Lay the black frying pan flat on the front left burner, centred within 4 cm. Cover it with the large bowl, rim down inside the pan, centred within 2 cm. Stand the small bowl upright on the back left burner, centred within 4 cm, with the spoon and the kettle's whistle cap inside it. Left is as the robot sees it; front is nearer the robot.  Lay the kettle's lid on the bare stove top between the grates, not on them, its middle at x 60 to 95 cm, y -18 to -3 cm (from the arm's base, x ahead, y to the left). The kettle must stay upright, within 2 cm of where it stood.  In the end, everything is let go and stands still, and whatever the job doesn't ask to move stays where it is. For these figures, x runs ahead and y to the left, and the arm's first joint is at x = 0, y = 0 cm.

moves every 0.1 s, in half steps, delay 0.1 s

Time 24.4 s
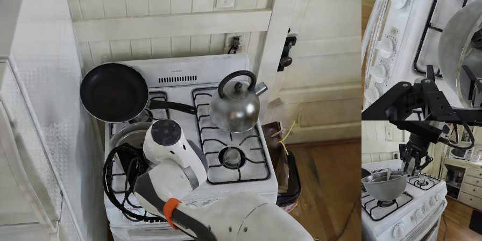C552 R479764407486594530462467586034e556683290

R504496500
R504498500
hold
hold
hold
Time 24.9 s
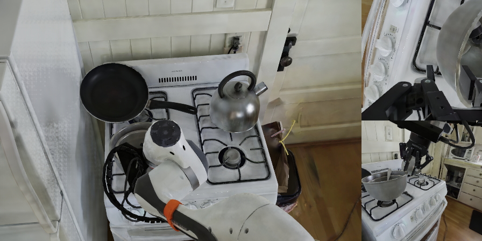C552 R480763407486594531462466586034e555683291

hold
R499500506496500498500
R500498513492500498500
R499498527485500494500
R497498539475500491500
R488514551473498492500
R481532560473496492500
R478550554481494494500
R477558542487494495500
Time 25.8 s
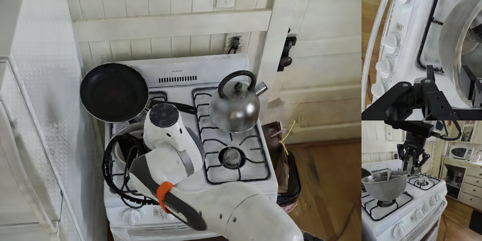C552 R481766412490597520463478590034e549684296

R479552530491494495500
R481538522494494499500
R482518520496496503500
R485504519498496504500
R486498517498496504500
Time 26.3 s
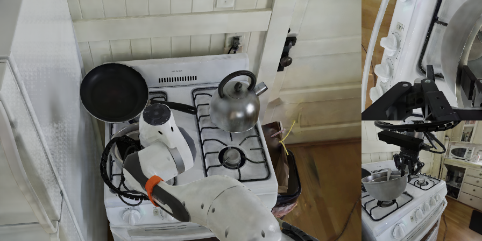C552 R480774414493598517462482591034e543686300

R486496517498496504500
R486498517498494504466
R487500516498494504466
R490500515499496502469
R492502511499498502479
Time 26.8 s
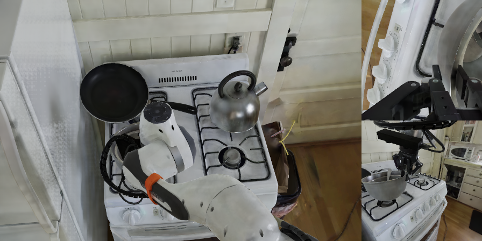C552 R479774415491598516461482590010e542686301

R494502506498498499490
R497502501498500499491
R499496502504500500491
R501488503510500503491
R501478503518500505491
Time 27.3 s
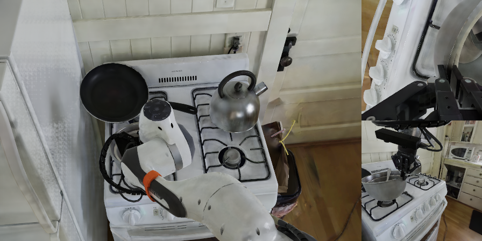C552 R478773416491598516460481590009e541686301

R501470503527500508491
R504468500529502509491
R509472491526504507491
R508474486519504508491
R506472485514504508491
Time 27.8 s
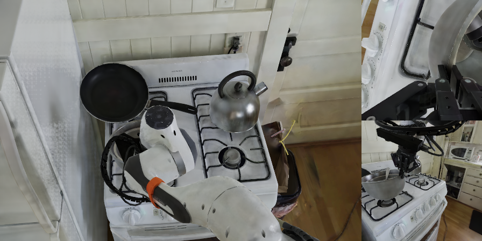C552 R478772418488596526460471587009e543685300

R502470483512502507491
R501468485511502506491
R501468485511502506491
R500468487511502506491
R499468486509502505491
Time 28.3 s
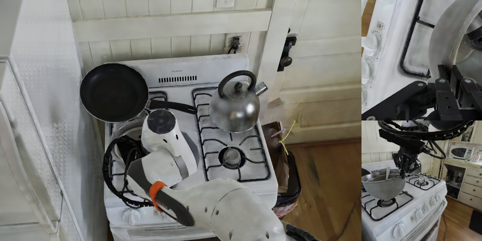C552 R478772418488595529460469586009e546685298

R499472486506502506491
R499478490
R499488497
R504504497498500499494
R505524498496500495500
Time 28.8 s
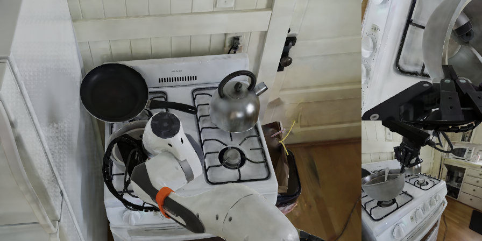C552 R477764417483593533462463585000e550684295

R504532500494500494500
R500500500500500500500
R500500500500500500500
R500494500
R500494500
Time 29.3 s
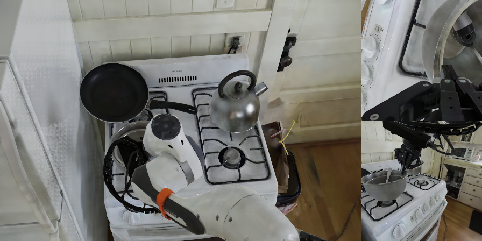C552 R478767416484593532462464585000e550684295

R500494500
R501488494494500499533
R502482488488500498533
R503482481481500497529
R503480479480502496520
R497482485483500498510
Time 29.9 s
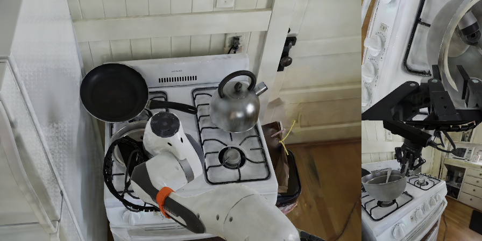C552 R479766414487595528462469587031e550684295

R494486490487500500500
R488506498490498501500
R485526503492498502500
R485540508493498501500
R484548512495498502500
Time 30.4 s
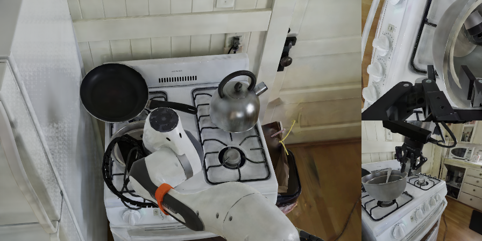C552 R479768413488596524463473589032e549684296

R482544515496496503500
R485538515496496503500
R489524512497496505500
R492510511497496505500
R493502508497496505500
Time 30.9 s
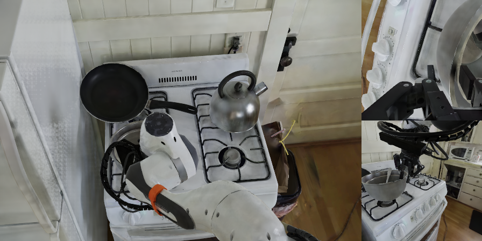C552 R478775414489597523463474589032e545685298

R496498507497496505500
R496498507497496505468
R495498509498496504468
R497498510500496504471
R498498508499496502481
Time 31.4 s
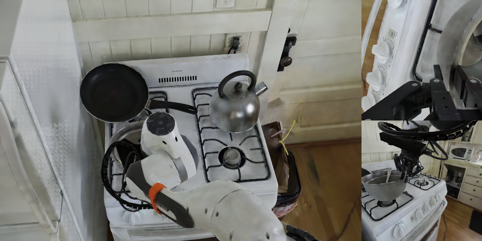C552 R477775414487597522463474589009e545685299

R497498505500498500491
R495500504500500500491
R495500504500500500491
R496500503
hold
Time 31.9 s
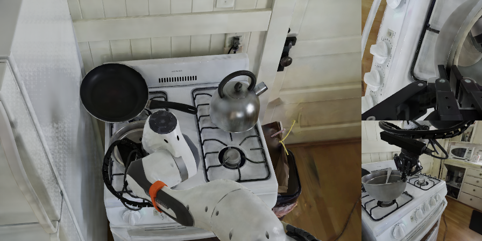C552 R477775415486596522462474589009e545685299

hold
hold
R500500500500500500514
R500500500500500500509
R500500500500500500509
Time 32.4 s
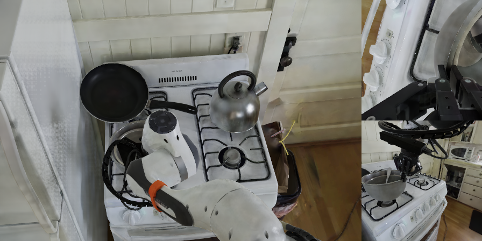C552 R477775415486596522462474589017e544685299

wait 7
R501502498
R500504500
R500504500
R500504500
R500504500
R500504500
R500504500500500500482
R500504500500500500482
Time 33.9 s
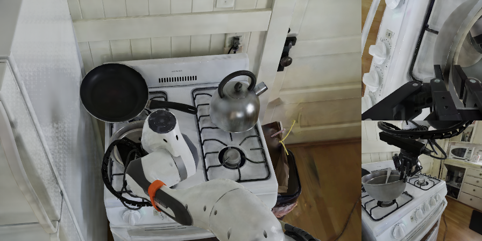C552 R477775415486597522462474589014e544685299

R500504500500500500485
R500504500501500498491
R500504500501500498491
R500504500501500498491
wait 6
R500488500504500500491
R500474500507500499491
R502458501515500501491
R502444501520502502491
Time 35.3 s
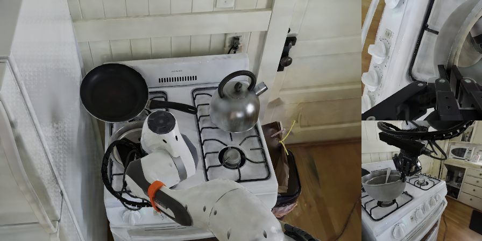C552 R476775416487596524460473588009e544685299

R504446497516504504491
R507454492511504506491
R508462489506504506491
R508466489504504505491
R506464489504504505491
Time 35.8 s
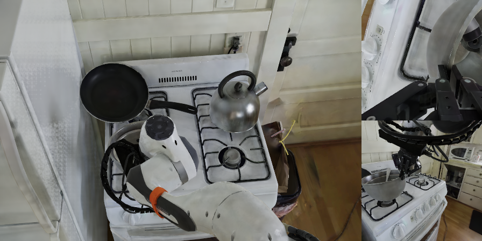C552 R476773416487595530460467586008e546684297

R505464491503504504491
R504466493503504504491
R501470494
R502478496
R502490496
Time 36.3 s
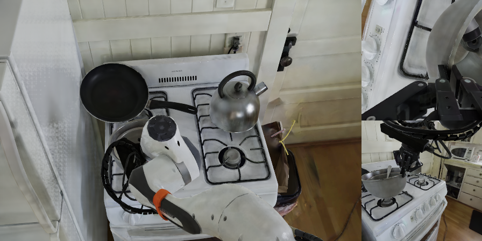C552 R477768416485594532462465586008e549684296

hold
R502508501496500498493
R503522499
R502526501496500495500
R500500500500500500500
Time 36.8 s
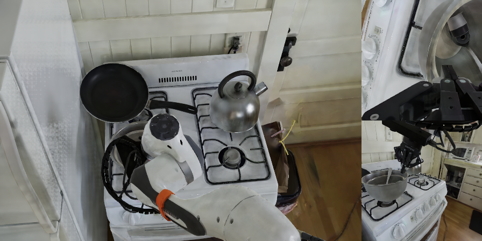C552 R477766415484593532462464586000e550684294

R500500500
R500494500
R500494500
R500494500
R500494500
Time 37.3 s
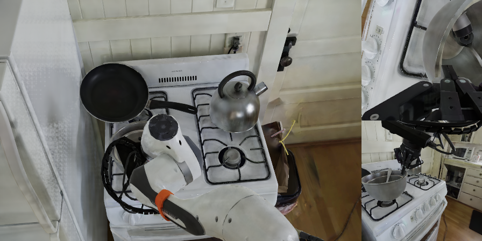C552 R477767415485594532462465586000e550684295

R508490502496492500528
R514484503491486500528
R526486503485474499525
R531488506479464497515
R530494507480466498506
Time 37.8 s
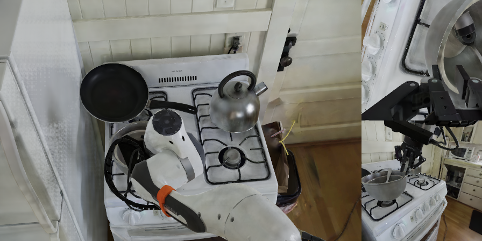C552 R480765414484595526455469584028e550684295

R521498511482470499500
R504520514488480500500
R489538517493486501500
R481552517496490500500
R481558519497492501500
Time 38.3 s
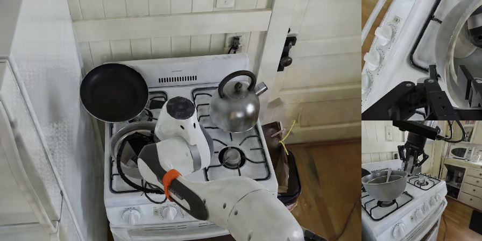C552 R484767414482597518446475581028e549684297

R481552522
R483546523
R488530518
R491518516
R493510512
